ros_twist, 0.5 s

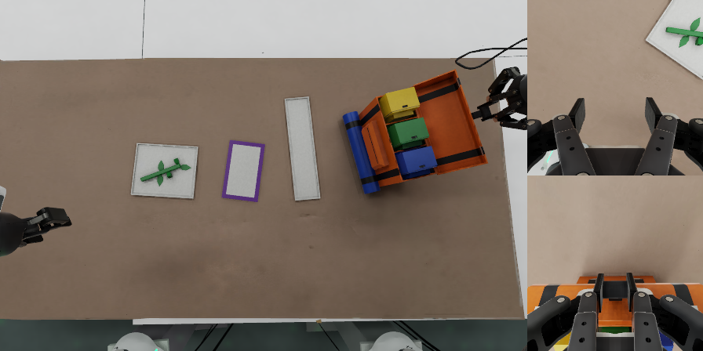R 676 -526 220, -1 8 -100, -98 -21 -1, 27. L 416 438 263, 1 0 -100, 47 -88 0, 64. Camera 450 -11 870, 12 1 -99, -1 -100 -1

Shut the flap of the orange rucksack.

right_twist: {linear: {x: -0.005, y: 0.018, z: 0.033}, angular: {x: -0.11, y: -0.02, z: 0.02}}
right_gripper: {position: 0.000}
left_twist: {linear: {x: 0.000, y: 0.000, z: 0.000}, angular: {x: 0.00, y: 0.00, z: 0.00}}
left_gripper: {position: 0.064}
